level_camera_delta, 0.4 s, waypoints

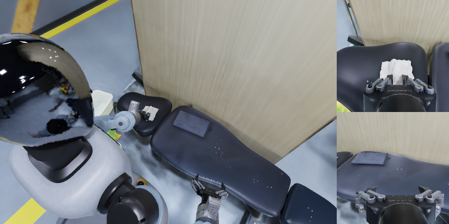R 184 842 236, 25 57 78, 94 3 -33, 104. L -121 942 646, 26 72 65, 93 0 -37, 21. Camera 964, 0 82 57, 100 0 0

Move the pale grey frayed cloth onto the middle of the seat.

L499496499498500500521
